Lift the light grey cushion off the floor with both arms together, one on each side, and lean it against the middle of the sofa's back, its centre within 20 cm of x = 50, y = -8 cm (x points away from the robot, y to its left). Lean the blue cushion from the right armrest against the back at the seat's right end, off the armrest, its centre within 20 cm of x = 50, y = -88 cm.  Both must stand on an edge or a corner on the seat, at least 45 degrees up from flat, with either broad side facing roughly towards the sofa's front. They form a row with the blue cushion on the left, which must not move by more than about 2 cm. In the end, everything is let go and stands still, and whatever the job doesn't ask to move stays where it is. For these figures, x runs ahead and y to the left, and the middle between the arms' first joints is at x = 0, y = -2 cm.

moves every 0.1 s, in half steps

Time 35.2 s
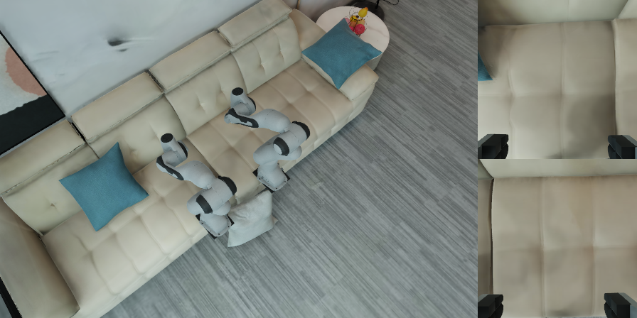C565 R499999572500600498579501561079e571935484 L401999494500600499580501560078e472935404

R500494483500492500500 L516494496499508499500
R501486467499484499500 L534488491499514499500
R502476438496470499500 L561478484499528496500
R503466414496460499500 L582468476499536496500
R503468417497464500500 L579466474500534497500
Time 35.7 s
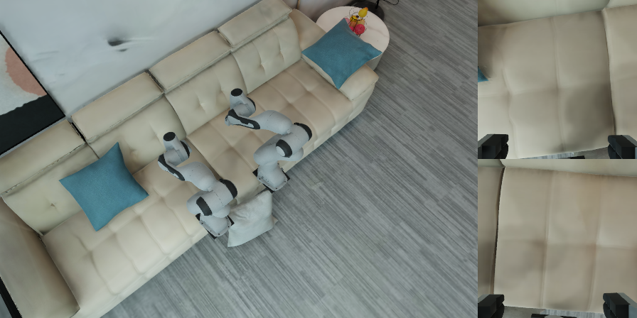C565 R498999566502600496571501571078e575937481 L407999493502600496586500551078e473937400

R506466408499462501500 L587466471501536496500
R509470402496460501500 L592470466501538496500
R510478412496464501500 L583478469501534496500
R509478408496462501500 L587478468501536496500
R509478405496458501500 L592476466503540494500
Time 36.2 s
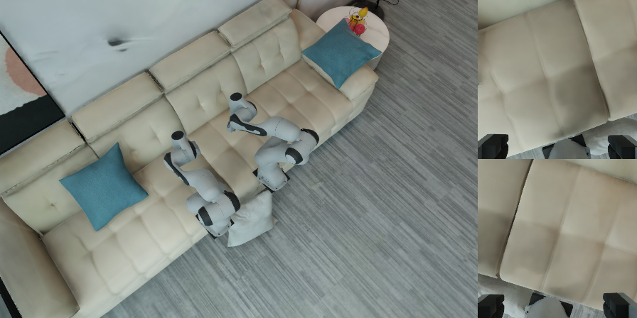C565 R499999552504600495553502585078e586944476 L420999489503600494595499532078e475944388

R508482415496462501500 L582480471503536494500
R509480411496460501500 L584478468503538494500
R513478407496458501500 L587478462501540496500
R515482416496462501500 L579484465501534496500
R519482412497462503500 L582482459503536497500
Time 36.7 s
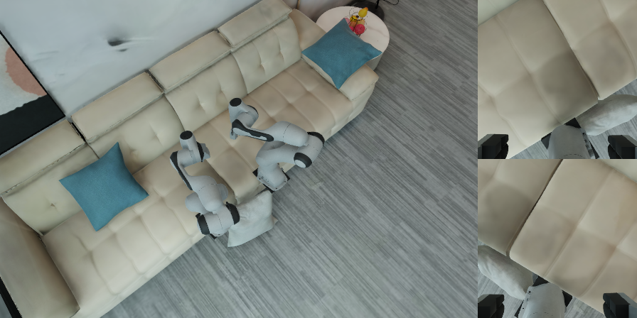C565 R500999538506600494531504595078e597952476 L434999485505600493599496510078e474951377

R522480409497458503500 L584482457504540499500
R522484418499462504500 L574486458504536499500
R526484413499460504500 L576484454504538499500
R530482412500458506500 L579482448504540499500
R530488420501464504500 L569486453504536499500
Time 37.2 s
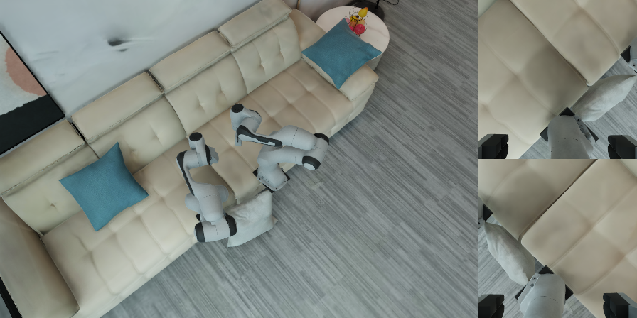C565 R503999524506600494508505600078e608961478 L447999479504600492599495487078e469960367

R533486418501462504500 L573484448507538499500
R537486413503460506500 L574484444508542500500
R536490423501462504500 L567486448507538501500
R539486420503460506500 L569486444507540501500
R541484417501458507500 L571484441508542500500
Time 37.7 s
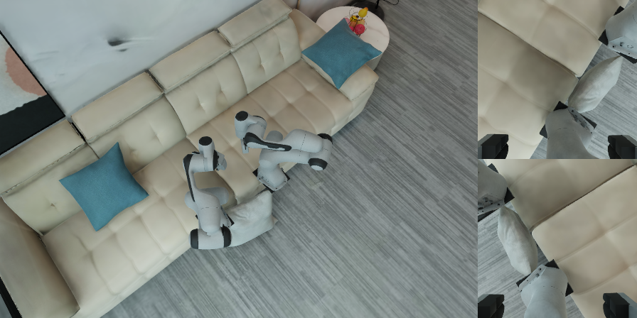C565 R508998512505600496488504599078e616971482 L458998472503600494594495467078e463970359

R537486425500462506500 L564486446507538501500
R540484422503462506500 L567484443507538501500
R543482419503460506500 L569482438509540503500
R542482423504462504500 L566484441507538501500
R547486420506462506500 L566488436509536503500
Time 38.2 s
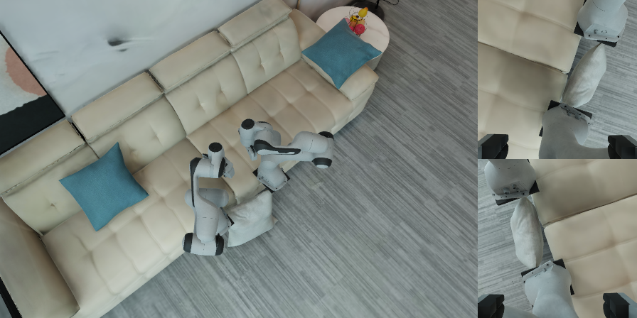C565 R515995497503600499463502593078e624981491 L472995462501600497583498444078e453980354

R553492417507464507500 L569492430510536504500
R558496414507462507500 L570496426509536506500
R546498439506472506500e523544562 L550498443507528504500e443548489
R549504441507476507500e519546569 L546504439509524506500e438550492
R554510439507478507500 L547510434509524506500
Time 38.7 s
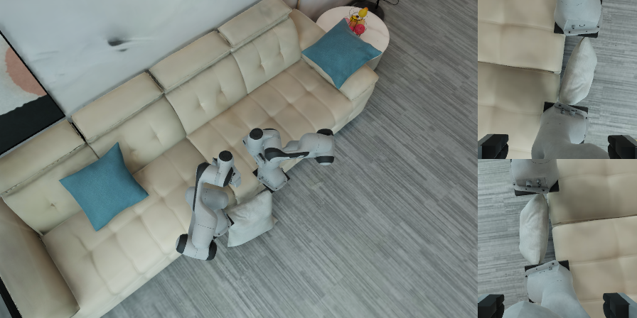C565 R522993484498600503446497584078e628988501 L482993451497600501571503429078e443987352

R563514427509476506500 L559516423507524507500
R553514443509482506500e509532576 L546514436509516506500e431538505
R557518444510486507500e507532579 L543518433510512507500e427540506
R562522443510488507500 L543524427510510507500
R570528434510486507500 L549530419510512507500
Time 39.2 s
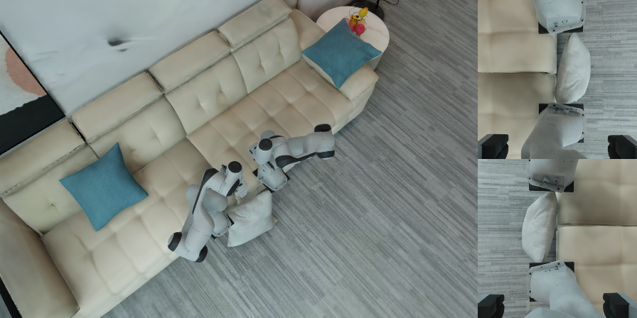C565 R532996473495600508436490576078e630994513 L491996440493600506561509421078e430992353

R557524450509490506500e494512581 L537524433510508507500e427522521
R557526453510492507500e490508585 L535528433511506508500e425516525
R560530450510490507500 L537530430510508507500
R567536440510488507500 L546536422510510507500
R552530450509490506500e477480575 L536530440509508506500e437486533
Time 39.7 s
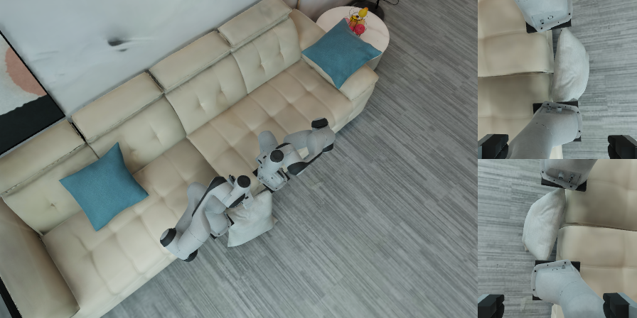C565 R543999463490598514431483571078e628996526 L498999427488598513554517418078e419995357

R550536454510492507500e474476575 L533536443510506507500e437484536
R552544456509492508500 L533546440510506507500
R560556450511492506500 L537556430509506508500
R546548458510494504500e467450563 L532548447507504507500e450458543
R545554463511496506500e465446561 L528554452509502508500e452454543
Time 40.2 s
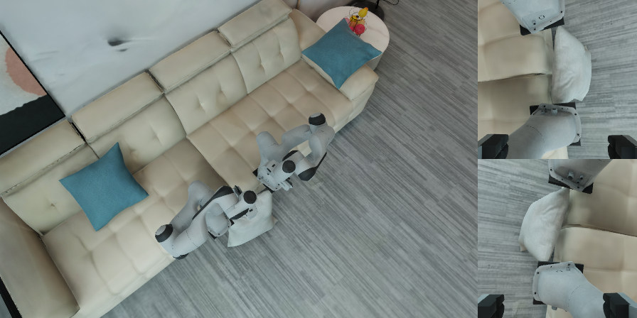C565 R552999456481596518430474566078e626998536 L503999417486596522549526417078e410997362

R546560464510496504500 L526562447507504507500
R556574463511494503500 L525576437504504510500
R545562471510496501500e465438541 L519564452504502510500e468448539
R541568475510498504500e469444537 L515568456507500507500e474452536
R544574478510500504500 L514572455507500507500
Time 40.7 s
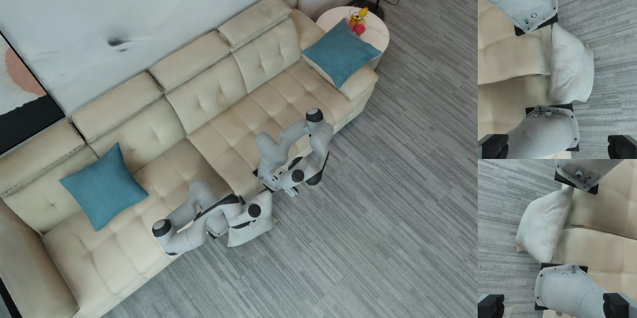C565 R559999452475594522430467563078e622995543 L506999409483594529546533418078e404993366

R549586478510500504500 L511586446507500507500
R539572485510500504500e476452519 L507572459504498507500
R538574487509500506500e479456516 L504576462507498507500e490468518
R542578488509500506500 L504578462509498506500e493468516
R548588488510500504500 L504588453509498506500
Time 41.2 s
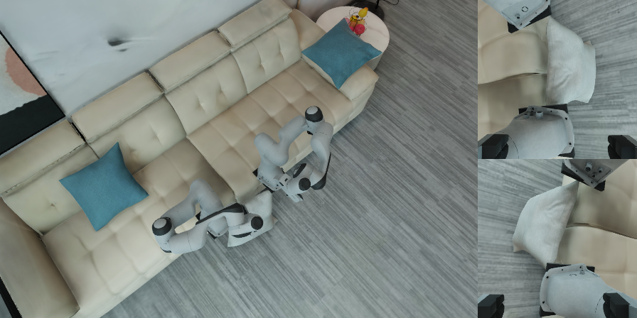C565 R566999448470592526431460560078e620992546 L508999401480592535544540420078e401992369

R539572491510500504500 L501572459506498506500
R541574490509500506500 L500574458507498507500
R545576488509502506500 L502576455509498506500
R551586488507502507500 L502586449509498506500
R542570491509502506500 L502570458507498504500
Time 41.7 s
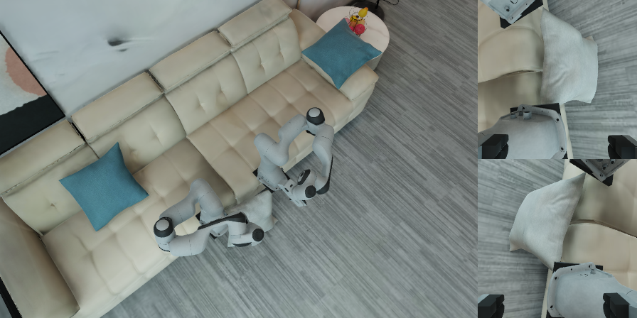C565 R573999447464588531433453558078e620993546 L508999394478588541542547422078e401992369

R541572490509502506500e504474479 L498572459509496506500
R541574490509504506500e510474470 L497576458509496506500
R545586485510506507500 L498586453510496507500
R537570488510506504500 L500572460509496506500e525482486
R538574487511506506500 L497574460510496507500e525484483
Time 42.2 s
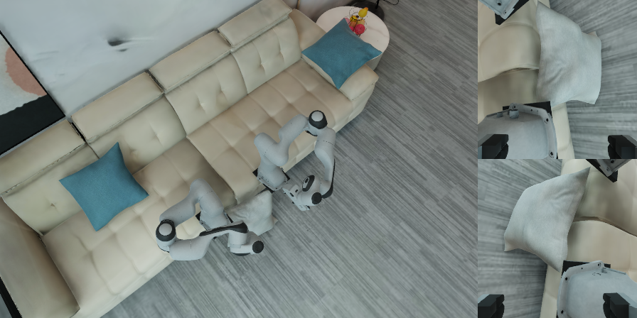C565 R578999446459584534436446556078e621994544 L507999388476584548540554425078e401995368

R538578487511508506500 L492578459510496507500
R541588487510510507500 L488588455510496507500
R534572488509508506500 L488572463509498506500
R532574490510510507500 L484574465509498506500
R534576491510510507500 L481576465510498504500
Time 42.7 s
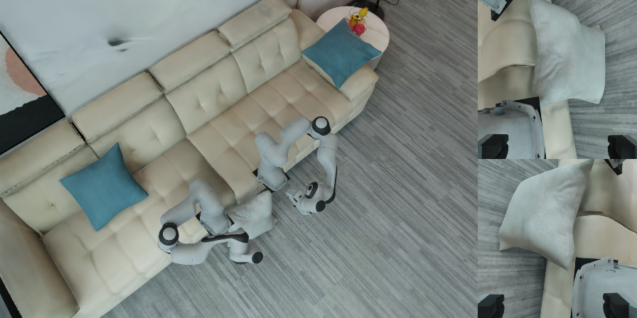C565 R584999445454579541442439554078e625998537 L504999382473579555537561430078e404997366

R535586490511512508500e522502435 L478586462511498506500
R531570491510510507500e518498442 L483572469510498504500
R528572491510512507500 L478574471513498504500
R528576491510514507500 L477576472513498504500
R530584493511516508500 L470586471516498504500e520518483
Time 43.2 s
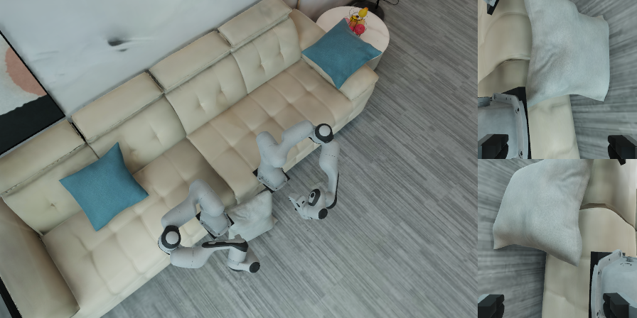C565 R588999444451573548449432552078e628999528 L499999377471573562533568435078e405999364

R525568494510514507500 L479570476511498503500e518514484
R523572494511514508500 L476574476514500503500
R523574494511516511500 L473576476514498503500
R523584494513516513500e513532421 L467586474517500503500
R517570494511514511500e509526431 L476572479514500503500e522522483
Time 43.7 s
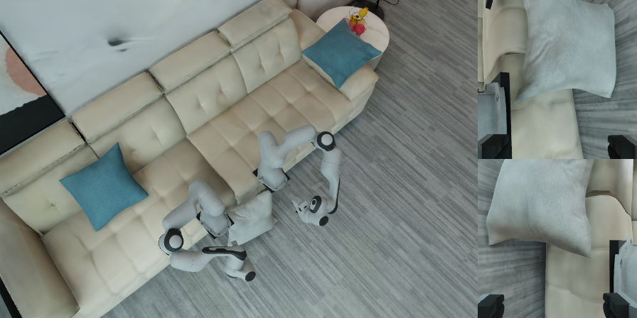C565 R592999444452567557457426551078e631999518 L492999373470566569530575441078e407999363

R514576491513514513500 L476576482514500503500e524528481
R513578490513514515500 L476578485517500503500
R514584491514514517500 L472586483520500503500
R511570491513510515500e501538428 L480570486516500501500
R508574491513508515500e498540425 L479574493518502501500e529538481
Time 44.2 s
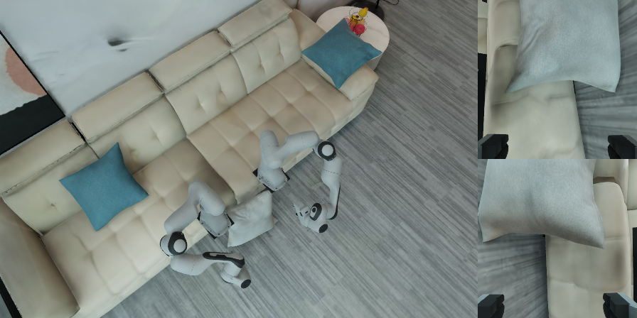C565 R595999444453560565465420548078e631999506 L486999370469559575526581447078e410999360

R508578494514510517500 L475578497520502503500e532540481
R510582493516510518500 L466588500523502505500
R506564491513506515500 L477570500518502504500
R499564493514504517500e486538425 L478568514518504504500
R496566496516502518500e482536424 L478566529518504504500e532532484
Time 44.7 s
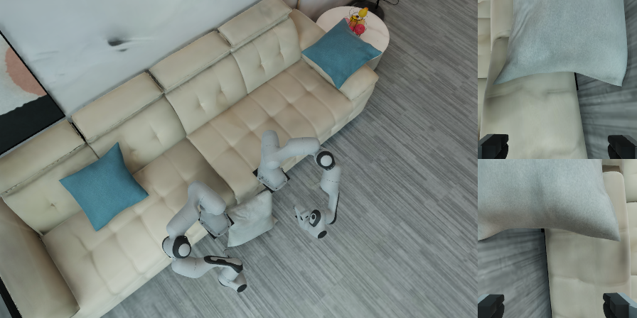C565 R596999444453552571473414544078e630999495 L478999370467551579522586454078e413999358

R497568500516502518500 L472568537520502505500e535530484
R501558496511502514500 L476558533517502503500
R496550493509500511500e481526439 L481550529514500503500
R494542494509498511500e481520445 L486542526511502503500
R494538497507498510500 L489538526511502503500e530512487
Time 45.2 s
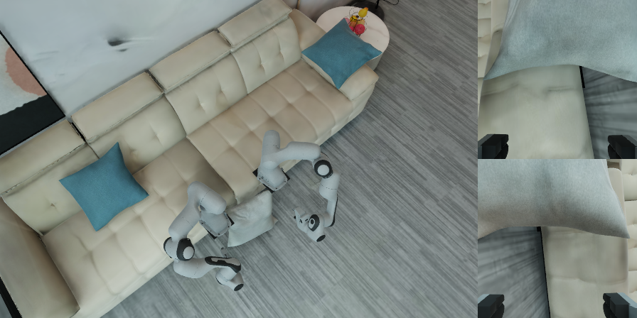C565 R596999445451544575479410539078e628999486 L473999376466544583519590460078e416999357

R499534496506498508500 L490536524510502501500e532508484
R497528494504498507500 L492532520510502501500
R494526494504496507500e484506459 L493524516507500501500
R493524496504496507500e484502456 L494518511507500501500
R496524496504498507500 L494518511506500500500e525500488
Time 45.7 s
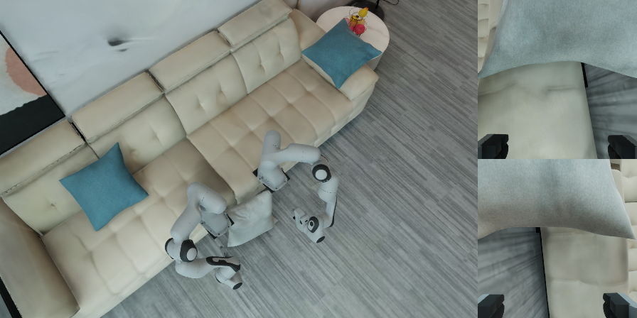C565 R596999446449540576482409536078e626999481 L470999380465541584517591462078e419999356

R500518494 L496518513507502499500e525500488
R501514493 L496520513507502499500
R501510493e485494466 L496514507
R499508496e488492472 L497510503
R500508497 L500506500
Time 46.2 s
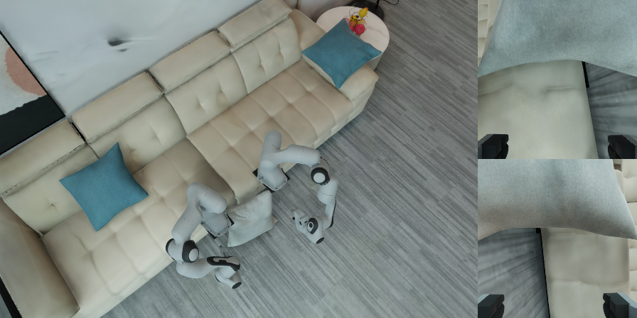C565 R595999445449539577483408535078e624999477 L469999382465540585516592464078e420999355

R504502499 L503504500
R504498496 L501504501
R504496496 L501504501
R506496497 L500504500
R504496499
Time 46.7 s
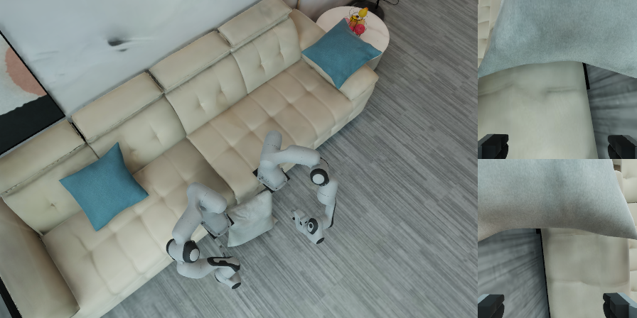C565 R595999445448539576483408535078e624999475 L469999382466539586517592465078e421999355

hold
hold
hold
R497502503
R497502503
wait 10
R486510517501498501500 L495508520
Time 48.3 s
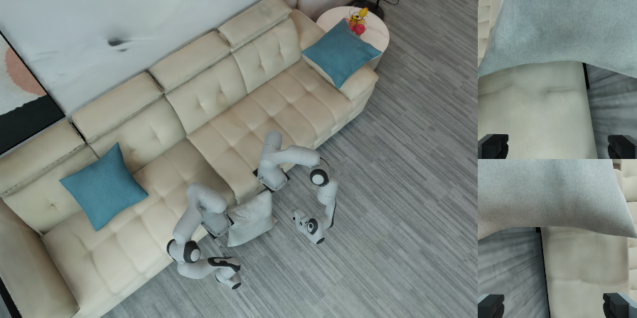C565 R596999445449539577483408535078e623999474 L470999382466539586517592465078e422999354

R474520536 L489518540501500501500
R461532557504498504500 L482530564504498501500
R453540571506498503500 L480540581
R449546578506498503500 L481548588504498501500
R462536558 L491542567
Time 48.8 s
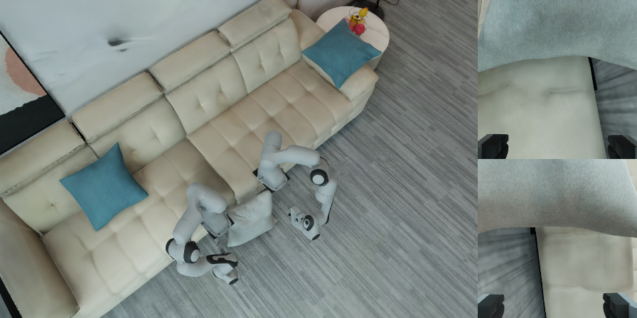C565 R589999453447535577486407533078e624999476 L465999390466536587515593468078e421999355

R464534557504500499500e503516517 L494544569501496501500e503542506
R464534557e503516517 L494546572501494501500e504546507
R464534560504502496500 L491546575500494503500
R455534566504502496500 L490548585500494503500
R447536568504502496500 L493550591500494503500
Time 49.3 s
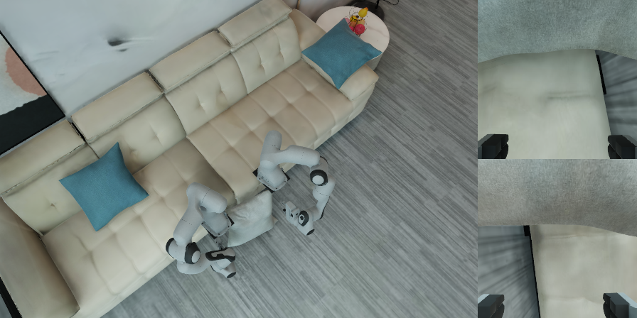C565 R580999465445531577488405530078e624999479 L461999404467532589515595472078e420999356

R455532557504502496500 L497542578500494503500
R448532556 L501542582499494504500
R444532554503502497500 L505540586499494504500
R458524540 L508534569497496506500
R452520523 L526528565496496504500
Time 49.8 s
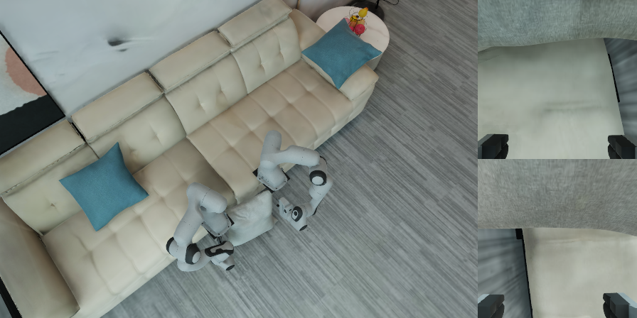C565 R570999474444529578489405528078e624999481 L459999416466529589515596475078e420999358

R452516506501504496500 L543524556496494504500
R465512499500504494500 L541520541494494503500
R465510491501506493500 L547516538494492503500
R464508482499506493500 L548514531494494503500e540528494
R459506476499506493500 L551514528494494503500e541526492
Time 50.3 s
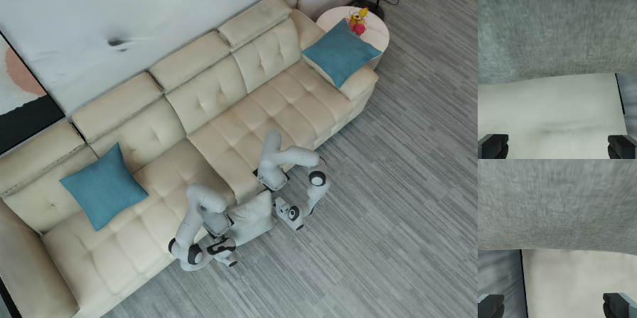C565 R564999476444528578489404526078e623999481 L464999423465528589514596475078e423999358

R463506478499506496500e486508472 L547512524494494503500
R457506475497506497500e486510469 L553512526
R453506474 L558510529
R447506471 L563510530
R442506468 L568510533
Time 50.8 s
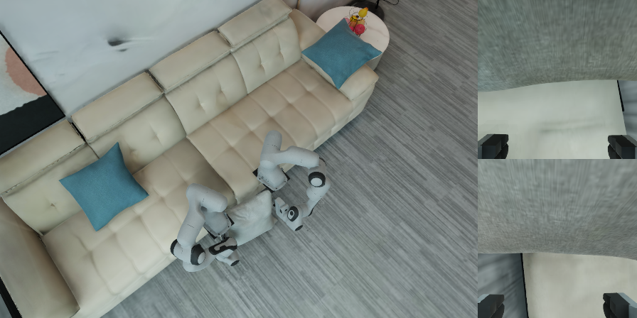C565 R564999475446528579488404526078e623999479 L464999423462529588513596475078e426999357

R436506465 L573510537e544526495
R430506463e477512458 L577510539e548526494
R429506461e477512458 L581510540497506497500
R429506461 L581508540499506496500
R429504461 L580508542499508496500
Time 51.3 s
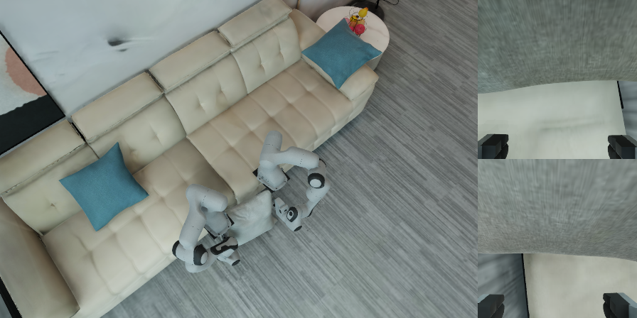C565 R564999475448529580487404526078e622999477 L464999423459529587513596474078e429999355

R429504461494496503500 L580508542499510496500
R429504461494494503500 L581508540499510496500
R429504461494494503500 L583508541499510496500
R429504461494494503500 L583508541499510496500
R429504461494494503500 L583508541499510496500
R429504461494494503500 L583508541499510496500
R434500453492494503500 L588504533496510493500
R441494446489494500500 L594498524494510492500
R454486427482494499500 L608490507489510489500
R468478410476494496500 L622480493483510486500e537484485
R480472397476492496500 L637474474481510485500e541478481
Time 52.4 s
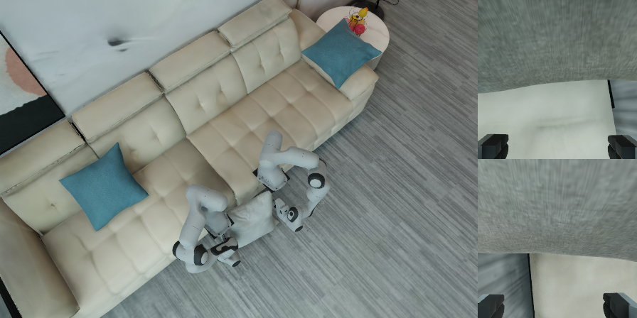C565 R566999472448534578483406530078e622999476 L467999418461534586515594469078e430999354

R487462393476492499500 L644466473484510485500
R486460397483488503500 L648464474491512486500
R482464401486484509500 L648468477497514486500
R468472418490482510500e499496493 L631476497503514489500e544506492
R465478418493478513500e496506496 L630484496507516490500e549518492
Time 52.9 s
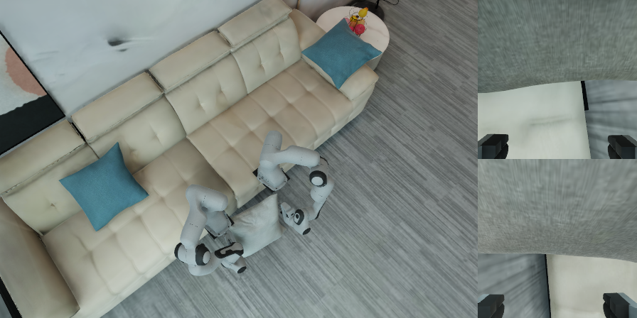C565 R575999461447543573479410537078e624999476 L478999406465543583520590462078e433999352

R464480414495476514500 L634490491507514490500
R465482416495478514500 L630494496507512490500
R469480408496476516500 L636490490510512490500
R471474404497474517500 L638488487513514490500e558532498
R468474407497474517500 L636488490514514491500e561532498
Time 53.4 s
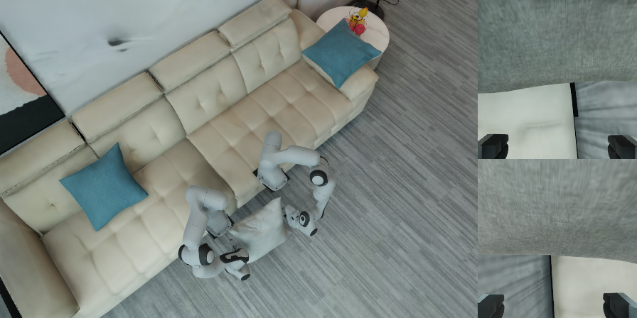C565 R582999454438543565477410537078e624999478 L489999394472543586523590462078e439999350

R471454404496470518500 L638468487514516491500
R469432403496466521500e507494513 L643442486514514491500
R465398407496464521500e514466525 L637406491517516491500
R455408420497472520500 L619418510515514493500e531478494
R451384427497476517500 L612398520514514491500e524460493
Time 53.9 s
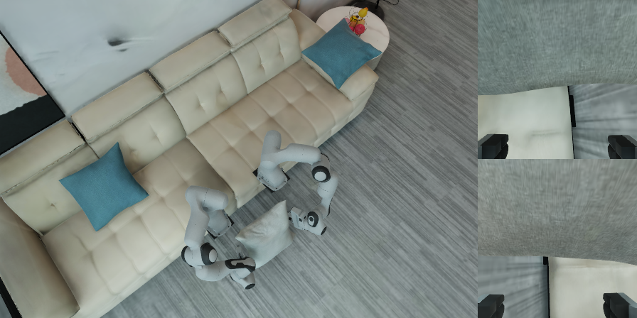C565 R588999446425540553476410536078e627999483 L501999383479540589524590465078e443999349

R440362436499478516500 L597380533515514493500
R436382446500482514500 L583400544513508496500
R433362451502482513500 L580380550513508496500
R430344457502482513500 L577362556513510496500
R427370460500486511500 L571386561513510496500
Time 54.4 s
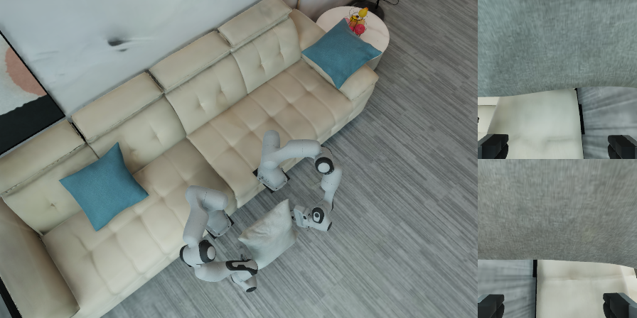C565 R589999443419538544476409535078e629999490 L505999379483539591525591466078e443999349

R426354461500486511500 L570368563513510496500
R426342464500486511500 L569354564511510497500
R426370464502490510500 L566380564511508500500
R425356466502488510500 L566364564510508498500
R425344466500488508500 L563354564510506498500
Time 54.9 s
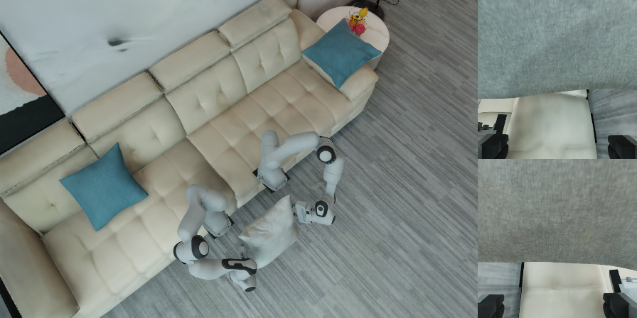C565 R589999443414536535476409534078e629995501 L507999378489537592527590467078e434996351

R425372466500492508500 L562382566510504498500
R426358467500490508500 L562366566510506498500
R425348468499492507500 L559356569510506498500
R426376467500494508500 L557382567508504500500
R426362467500494506500 L556368569507504499500e479446524
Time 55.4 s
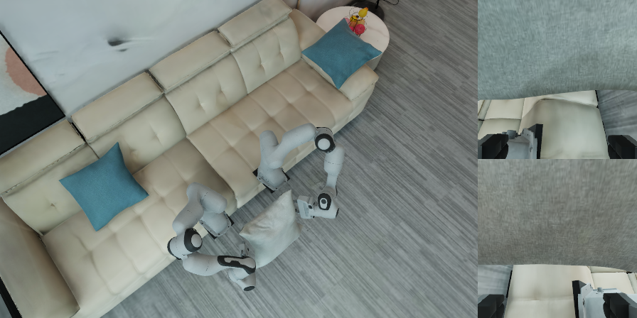C565 R588999443411536528475410535078e626981511 L509999377495536593528590467078e427984356

R426350470497494506500 L553356569507502499500
R426378470500496506500 L550384569506502500500
R426364473499496504500 L549370570504500499500
R426356475497498503500 L545360572504500499500
R429382473 L543386570
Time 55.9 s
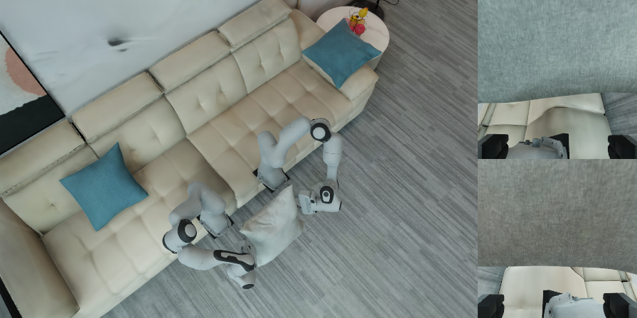C565 R588999442409536521473410536078e619968520 L511999378499537593530589465078e422973364

R428370474496500501500 L543372570504498499500
R426360475493500501500 L540362570503498494500
R428340477493500501500 L539340569501500493500
R429374478493502501500 L538372570503498494500
R428374482494504500500e445454536 L533370572500496494500
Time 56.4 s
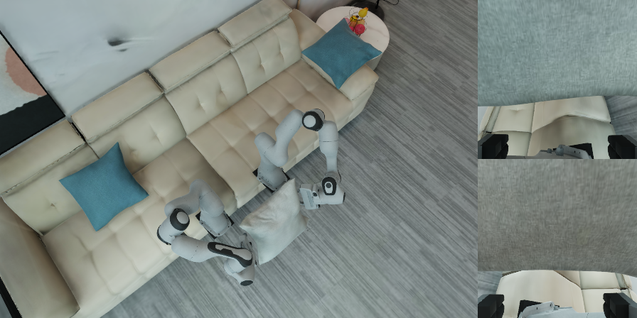C565 R587999442409539515469413539078e607957531 L512999378504539592532587462078e414964374

R426370484494506500500 L530366569500496494500
R426348481492504500500 L530346566499498493500
R429378481493506501500 L530376563499496493500
R429374481492506500500 L529372565497496492500
R429368481490504502500 L529366565497496492500
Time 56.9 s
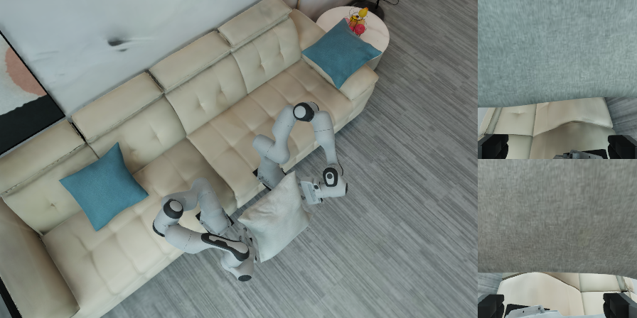C565 R586999443410543511465417543078e598952539 L512999380508542590535584458078e408959383

R429348481490504502500 L529346565497498492500
R432376478492504503500 L529374562499496493500
R433364477490504502500 L529366559497498492500
R432354475489504503500 L529356559498498490500
R433378474493504504500e514532531 L529382556500498492500
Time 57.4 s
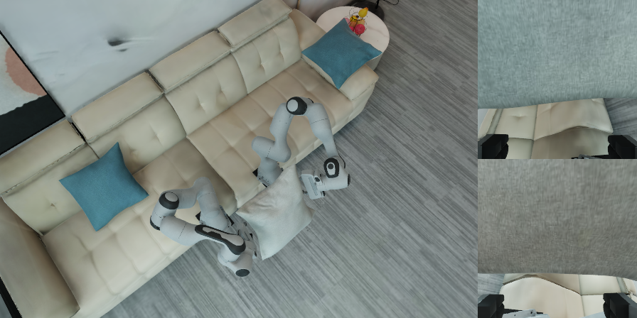C565 R585999444412547506461421547078e590951548 L512999381512546588539580453078e404957392

R433408474494506506500e520528520 L529412556500496494500
R435444475499508507500 L529448556503496497500
R433466477500508508500 L527468555504494499500
R435472475503508508500 L527474555506494500500
R435474475503510508500 L527476555504494501500
